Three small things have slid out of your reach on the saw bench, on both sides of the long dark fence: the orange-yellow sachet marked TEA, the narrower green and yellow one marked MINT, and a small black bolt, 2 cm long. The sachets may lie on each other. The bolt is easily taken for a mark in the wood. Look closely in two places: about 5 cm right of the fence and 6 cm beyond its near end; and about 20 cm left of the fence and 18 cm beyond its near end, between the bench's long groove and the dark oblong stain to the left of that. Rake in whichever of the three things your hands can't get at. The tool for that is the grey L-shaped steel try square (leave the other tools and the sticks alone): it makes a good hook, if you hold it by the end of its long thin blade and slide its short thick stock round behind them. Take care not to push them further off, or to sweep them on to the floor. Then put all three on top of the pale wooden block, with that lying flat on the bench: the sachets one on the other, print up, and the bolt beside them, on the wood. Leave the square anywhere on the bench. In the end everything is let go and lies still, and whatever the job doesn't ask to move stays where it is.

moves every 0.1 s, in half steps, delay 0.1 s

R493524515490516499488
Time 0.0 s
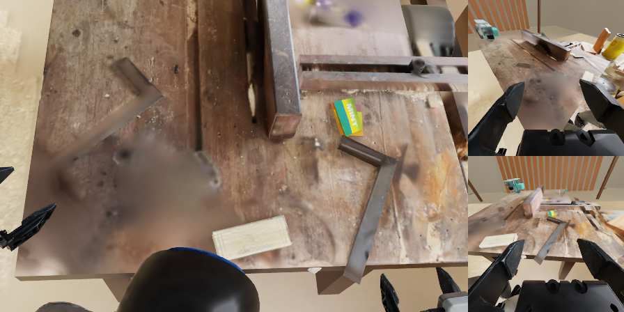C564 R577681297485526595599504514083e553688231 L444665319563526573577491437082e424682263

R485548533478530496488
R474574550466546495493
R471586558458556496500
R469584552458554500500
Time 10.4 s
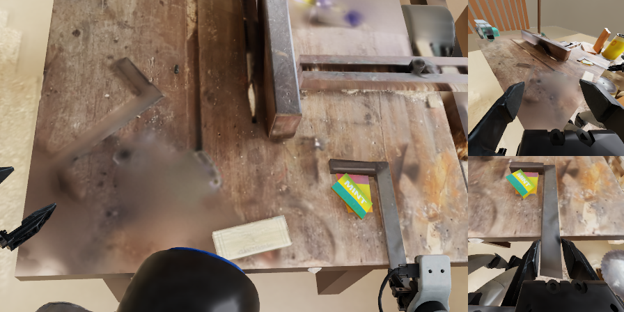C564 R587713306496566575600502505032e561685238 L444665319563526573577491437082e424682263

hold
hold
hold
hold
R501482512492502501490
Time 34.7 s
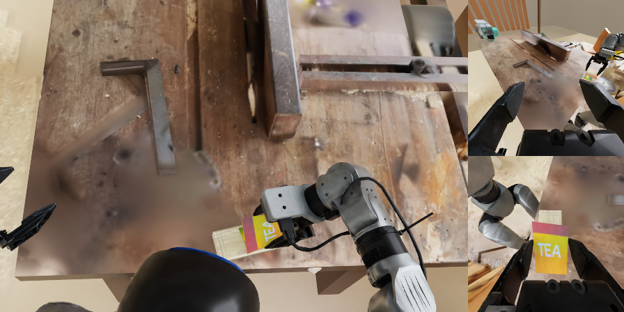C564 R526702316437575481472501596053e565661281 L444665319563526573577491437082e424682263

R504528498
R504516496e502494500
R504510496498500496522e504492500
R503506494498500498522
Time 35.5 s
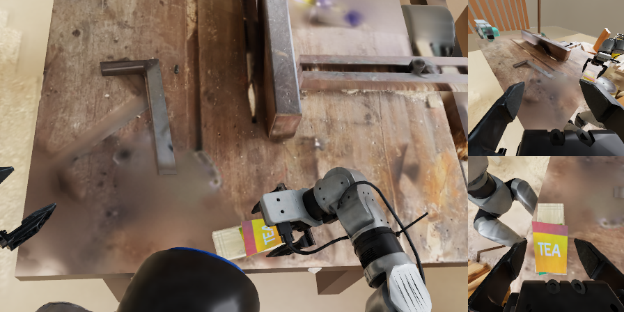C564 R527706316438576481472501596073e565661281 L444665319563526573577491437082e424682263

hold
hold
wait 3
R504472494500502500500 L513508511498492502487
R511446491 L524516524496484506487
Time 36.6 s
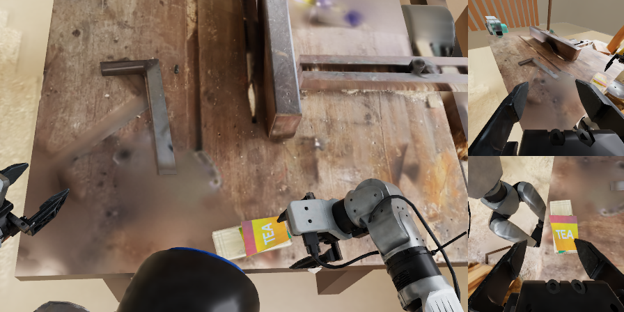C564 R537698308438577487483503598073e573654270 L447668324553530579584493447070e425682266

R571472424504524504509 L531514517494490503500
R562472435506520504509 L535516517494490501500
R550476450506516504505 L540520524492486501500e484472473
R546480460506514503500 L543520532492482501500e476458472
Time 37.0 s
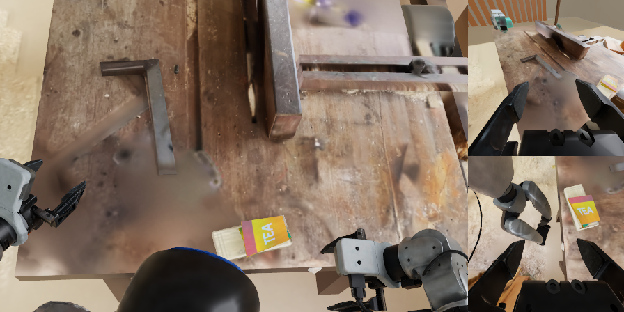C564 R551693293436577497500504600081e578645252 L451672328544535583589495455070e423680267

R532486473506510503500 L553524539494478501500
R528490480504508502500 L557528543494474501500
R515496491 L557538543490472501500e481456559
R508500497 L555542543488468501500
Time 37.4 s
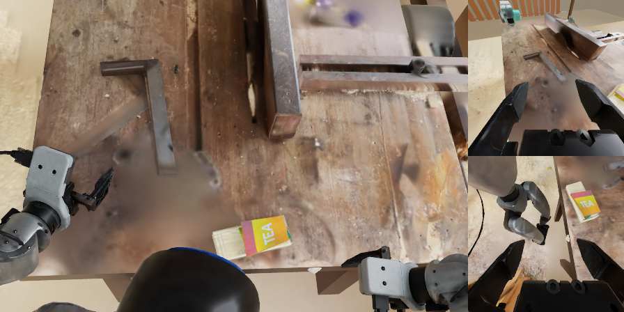C564 R556691288434575503505501600082e577641246 L459676335530541586595498468070e419673268

R504502498 L547550540486468499500
R506502497 L539558537486468499500
R506502497 L539574537482466502500
R506502499 L543580542484464505500
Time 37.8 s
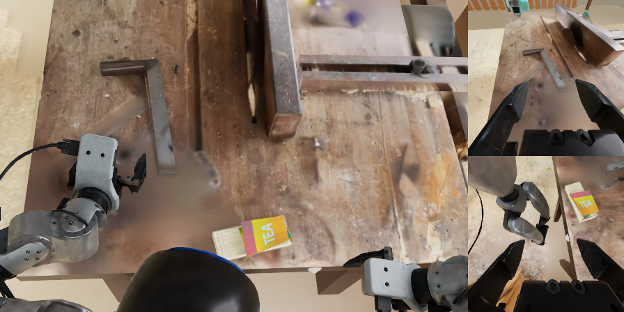C564 R556691288434575503505500600082e577641246 L469683343516545588599496485070e422670284

R504502498 L547590542481464506500
L544592544481462510500
L538572545487466511500
L532556543491470509500
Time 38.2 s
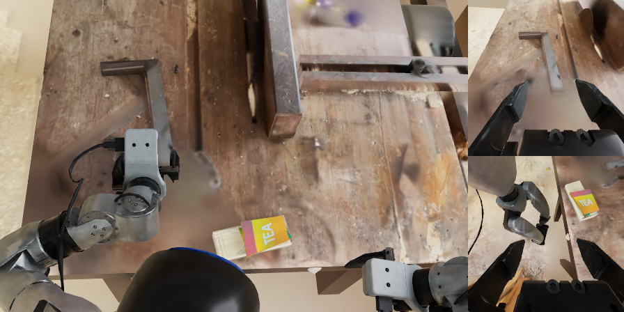C564 R557691288434575503506501600081e577641246 L479698350497556583600496506070e438682298

L519538534496476506500
L516522527500482504500
L508502519504490500500
L507490515506496499500
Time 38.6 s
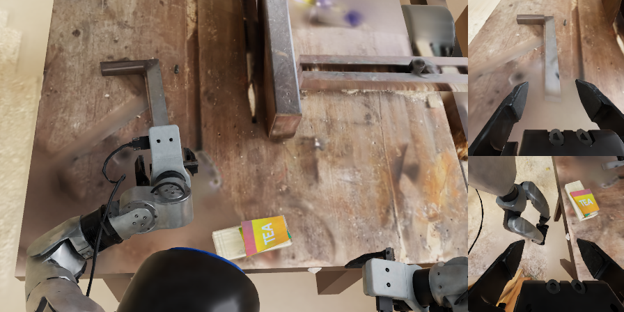C564 R557691288434575503506501600081e577641246 L483707354484561578598502519070e448686301

L505482510506500499500
L507482509506500499500
L507482507506502497500
L507482507506502497500
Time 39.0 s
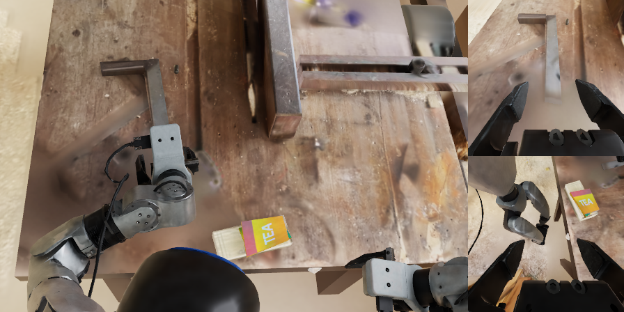C564 R557691288434575503506501600082e577641246 L483708355482561578598502521070e449686301

L507484507506502497500
L506488504
L504494502
L502496500
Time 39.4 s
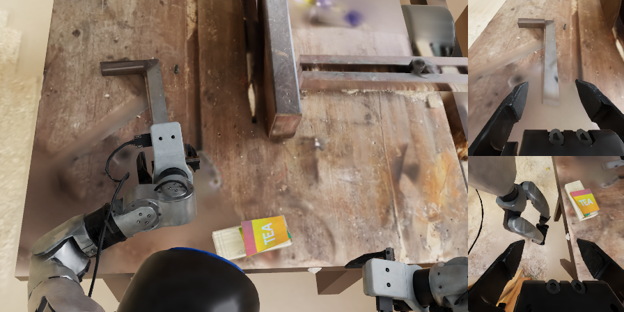C564 R557691288434575503506501600082e577641246 L483706355483559579598501520070e449686302

hold
hold
hold
hold
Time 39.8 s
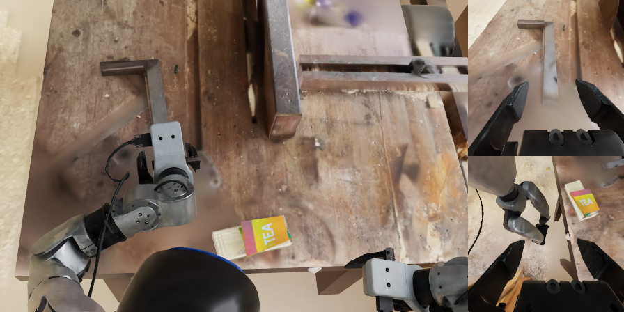C564 R557691288434575503506501600082e577641246 L483706355484559579598500520070e449686302

L500516500500500500490
L500532500500500500490
L500544500498500502495
L500548498
L498544500
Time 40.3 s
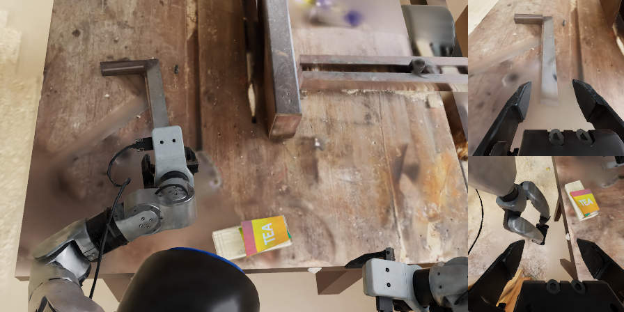C564 R557691288434575503506501600082e577641246 L484710355485559580598500519060e450688300

L498540498
L498526498
L498516498e503510488
L496510498e503508490
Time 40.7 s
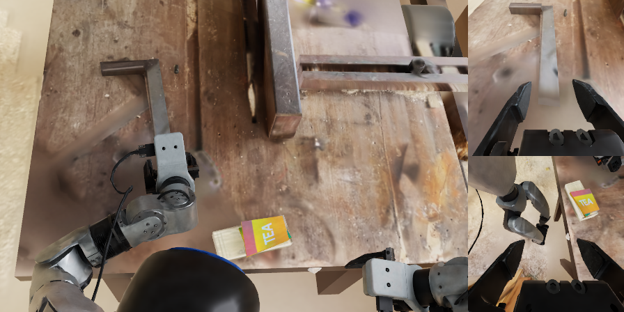C564 R557691288434575503506501600082e577641246 L485715356485559579598500519060e450689298

L494506497
L494506497
L496506498
L496506498
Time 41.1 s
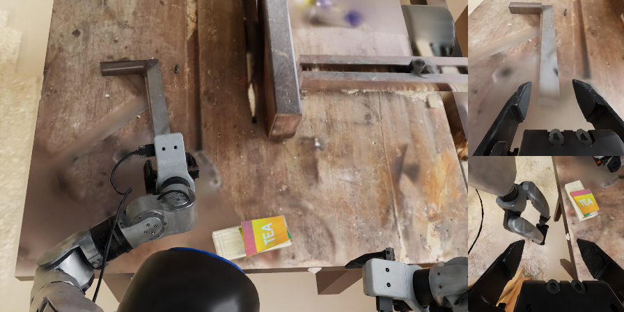C564 R557691288434575503506501600082e577641246 L484715356484559580598500519060e451690298

L498506498
L498506498
L498506498
L498504498
L498504498
L498504498
L498504498
L498504498500502500460
L500504498500502500460
L500504498498500502460
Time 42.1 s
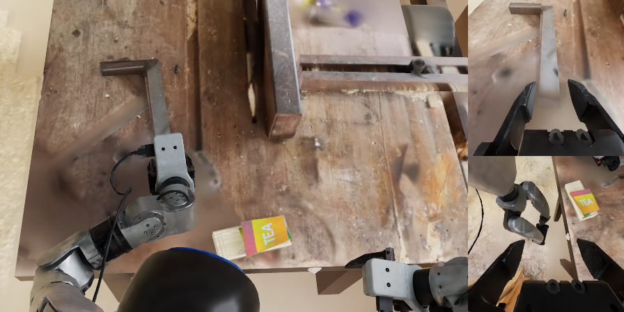C564 R557691288434575503506501600082e577641246 L484715356485558580598499519039e451690298

L500504496498500502469
L500504496498500502469
L500502498500500500469
hold
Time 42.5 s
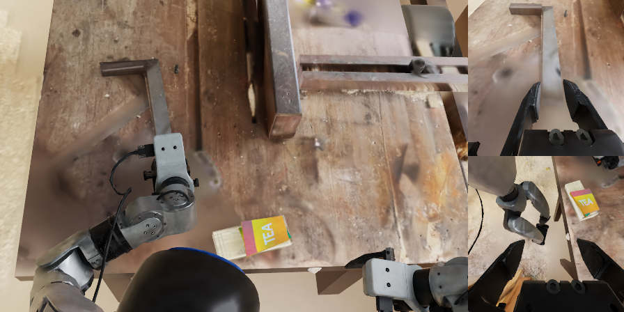C564 R557691288434575503506501600082e577641246 L484715356484558580598500519032e450689298

hold
L500504496
L500504496
L500504496
L500504498
L500504498
L500504496
L495482508490506499490
L492462517480510496490
L492434525468518493490
L495412532463524491490
L497432530470534493490
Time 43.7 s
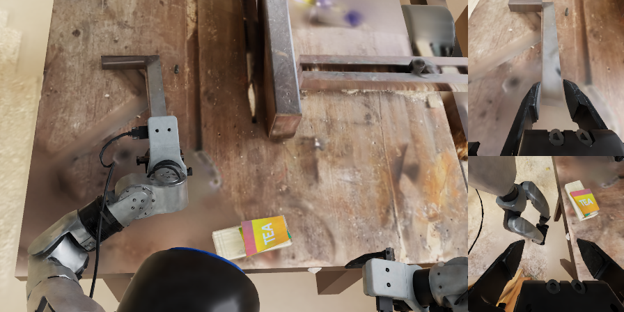C564 R557691288434575503506501600082e577641246 L481709359489569572599503513032e448684303

L500460524481540492490
L505480514493544493490e485478507
L511486509497546494490e490488501
L512484503503546494490
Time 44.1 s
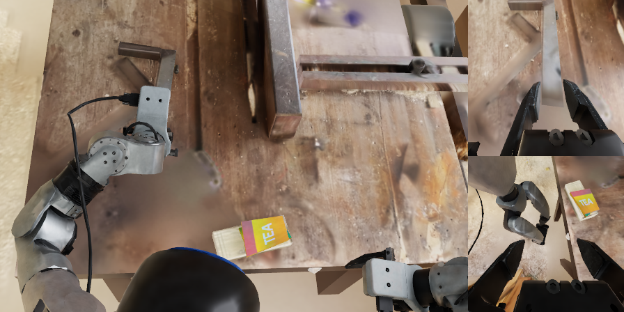C564 R557691288434575503506501600082e577641246 L480704362504578563599502490032e445675308

L500482500504542496490
L504482496504538494490
L511482493504534494490
L507496489513522491490e482514480
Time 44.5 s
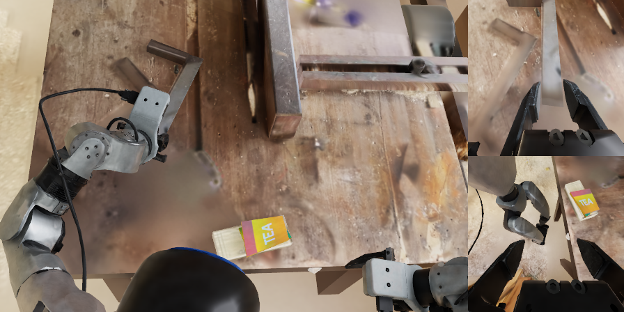C564 R557691288434575503506501600082e577641246 L479704361520579558594501466032e441674307

L499508484519510490490
L497514484525504486490
L499510486529502484490
L492510477533502485490
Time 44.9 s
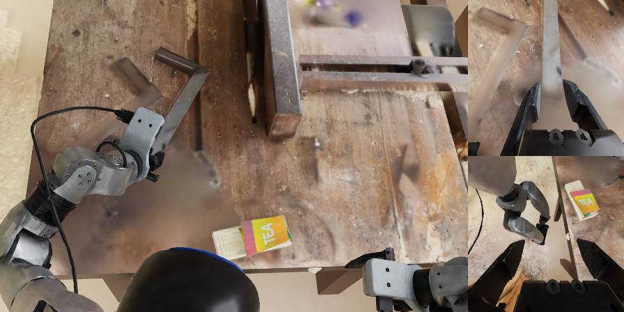C564 R557691288434575503506501600082e577641246 L477712355527575561592500460032e436678299

L487508467533502487490
L483490460529502488490
L480488448516502495490
L477488440508502499490
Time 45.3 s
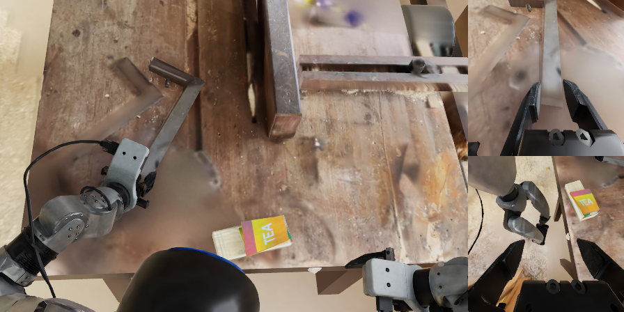C564 R557691288434575503506501600082e577641246 L474715347531563571592499461032e429682284

L477490438
L477490438
L477490438
L477488440
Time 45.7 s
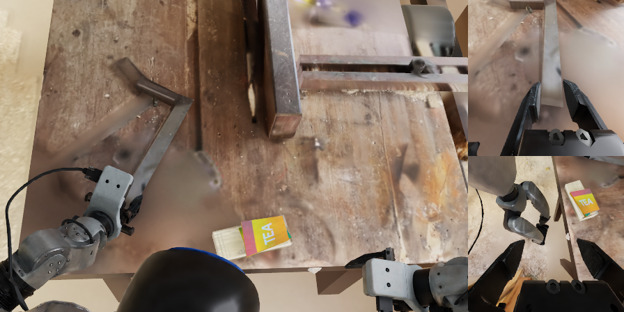C564 R557691288434575503506501600082e577641246 L469715336531562572592499461032e423679272

L477490440
L479490446
L482490450
L489490465
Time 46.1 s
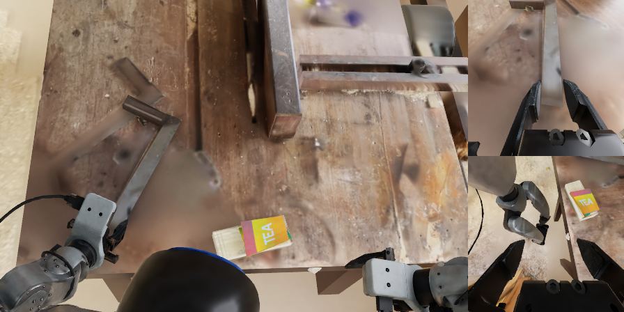C564 R557691288434575503506501600082e577641246 L464715324531562572592499461032e420673259

L494490475
L501490490
L504490496
L506492501
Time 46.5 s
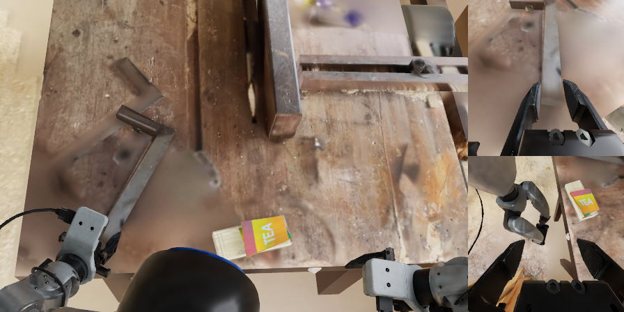C564 R557691288434575503506501600082e577641246 L462715320531562572592499461032e420670253

L506492501
L506492501
L506490501
L506492501
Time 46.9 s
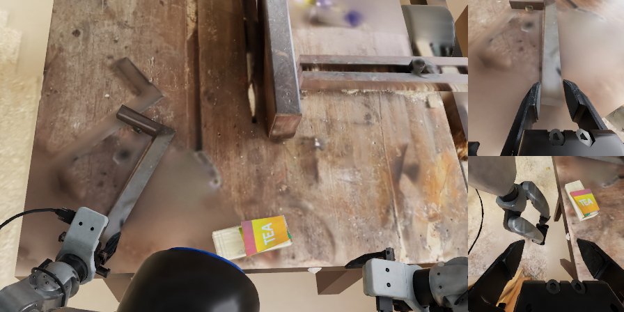C564 R557691288434575503506501600082e577641246 L462715320531562572592500461032e420670253

L504492502
L504494504
L502496504
L500496502
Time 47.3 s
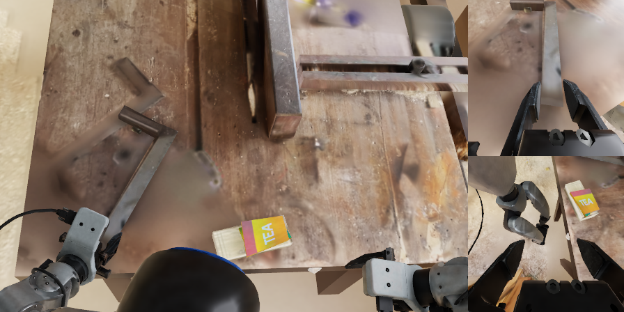C564 R557691288434575503506501600082e577641246 L462715320532562572592499460032e420670253

hold
hold
hold
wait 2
L509504513
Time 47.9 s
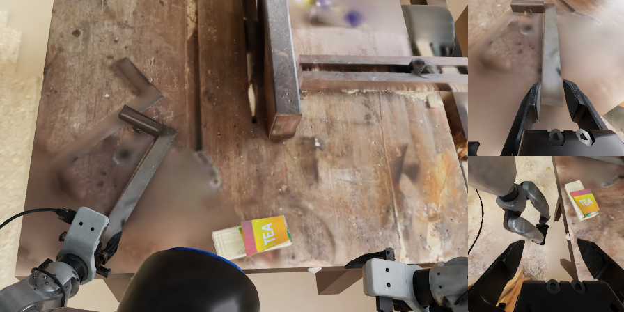C564 R557691288434575503506501600082e577641246 L462714320532561572592499460032e420670254

L518506526502500498490
L520512526
L515520515496498500490
L511520509494496499490
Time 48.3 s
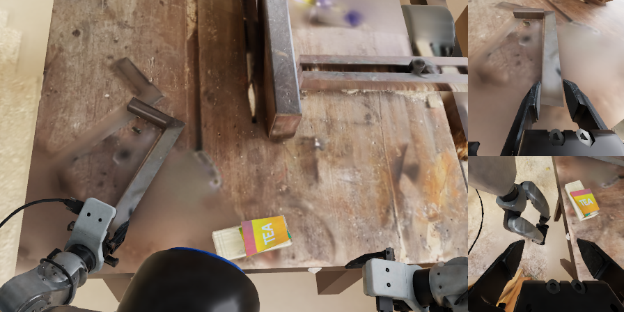C564 R557691288434575503506501600082e577641246 L465713325533558575591500459032e420674258

L510518505494496501490
L504516498494498501490
L499514494494500501490e497496506
L497514492494500501521
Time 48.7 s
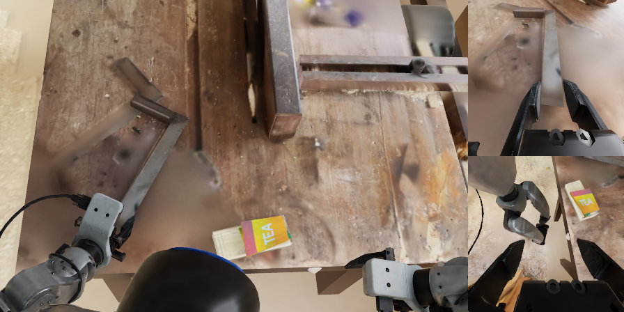C564 R557691288434575503506501600082e577641246 L467714327533557575592500460032e421676260

L499512494494500499521
L499512494494498499517
L499512494494498499500
L499510494
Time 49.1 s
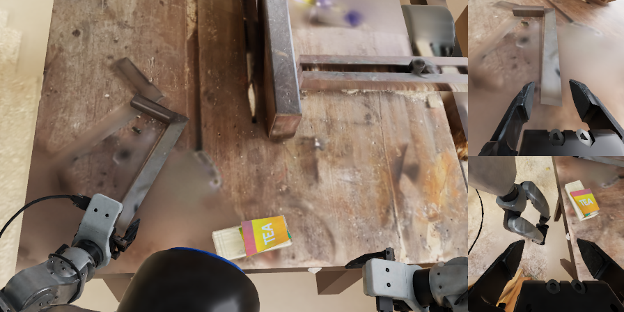C564 R557691288434575503506501600082e577641246 L467714327533558575592500460051e421676261

L498506496
hold
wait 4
L500470504
L501438510
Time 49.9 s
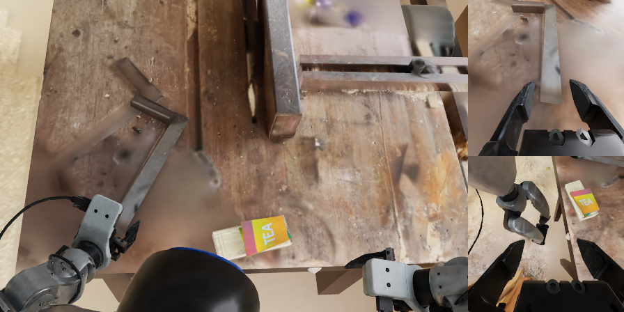C564 R557691288434575503506501600082e577641246 L467715326532559574592499461051e421675262

L506426551500502500500
L510432589498502500500
L504466621494498499513
L497500628488496501513
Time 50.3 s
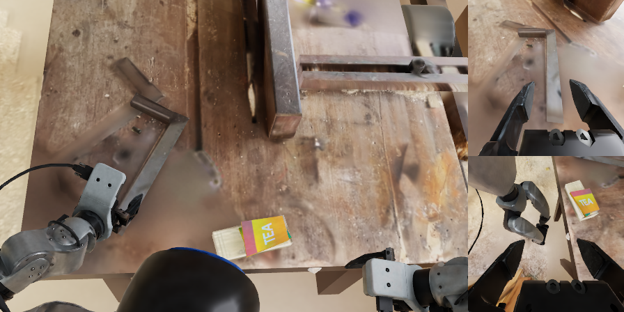C564 R557691288434575503506501600082e577641246 L469703338534558574591501458054e420672275

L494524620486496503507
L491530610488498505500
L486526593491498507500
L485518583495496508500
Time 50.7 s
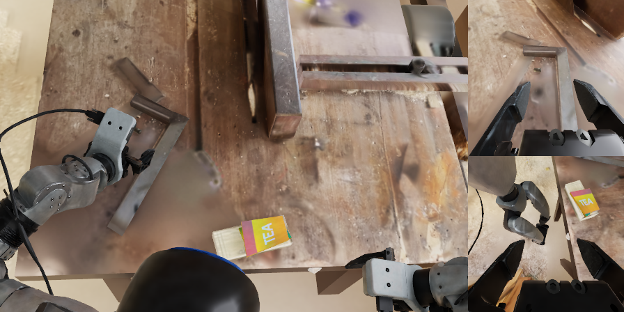C564 R557691288434575503506501600082e577641246 L470704358534563570591497458064e426671293

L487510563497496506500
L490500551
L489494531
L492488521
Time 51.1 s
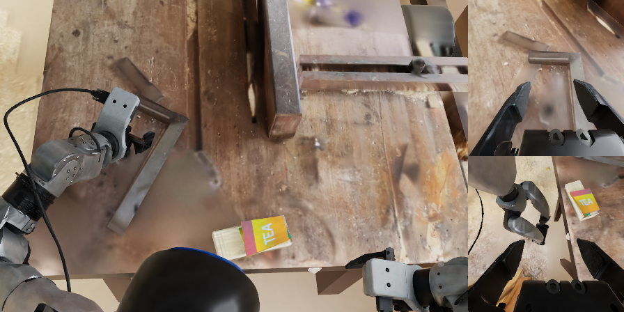C564 R557691288434575503506501600082e577641246 L469708367532567567591498459064e431672300

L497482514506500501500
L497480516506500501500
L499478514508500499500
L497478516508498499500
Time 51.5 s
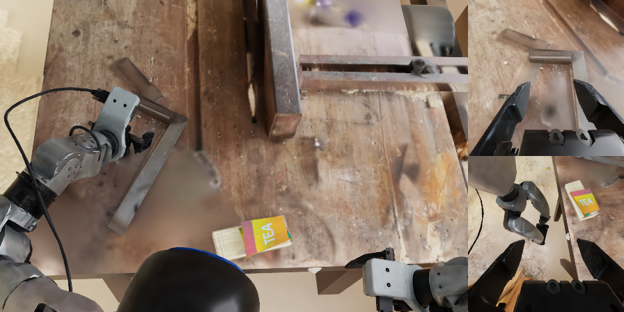C564 R557691288434575503506501600082e577641246 L469709367532567567591498458064e432671300

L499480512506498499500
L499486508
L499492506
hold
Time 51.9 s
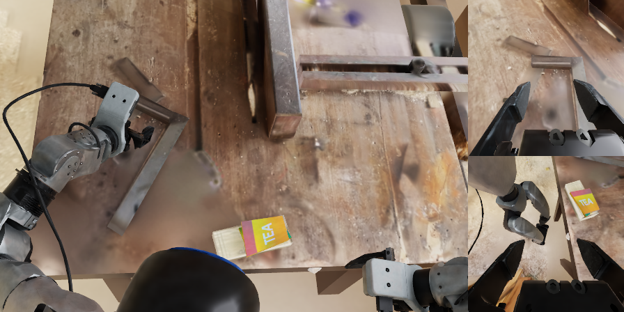C564 R557691288434575503506501600082e577641246 L469706369532565569591499459064e432671301

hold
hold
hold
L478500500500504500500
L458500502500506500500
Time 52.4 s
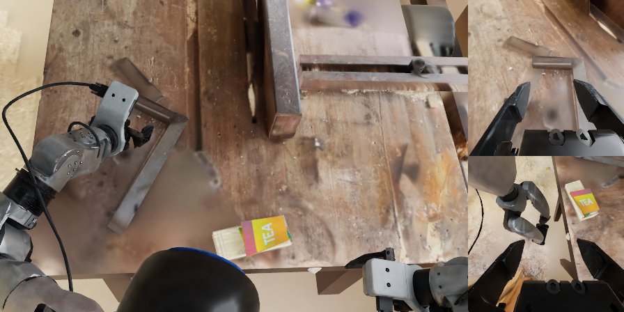C564 R557691288434575503506501600082e577641246 L469706369532565569591499459064e431670301

L433500506500508500500
L425502510500510498500
L427502508500510500500
L435506507500510500500
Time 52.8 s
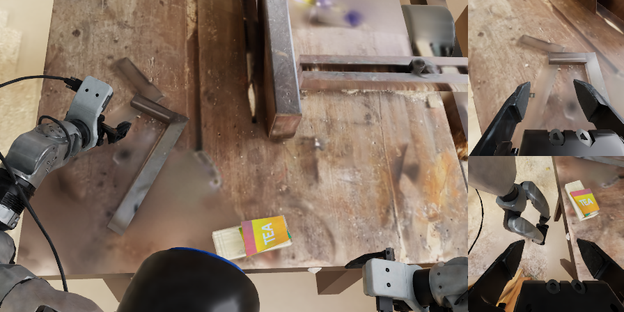C564 R557691288434575503506501600082e577641246 L457705371535565567589499454064e428667298

L451506504500508500500
L460508503
L476508498
L486508497
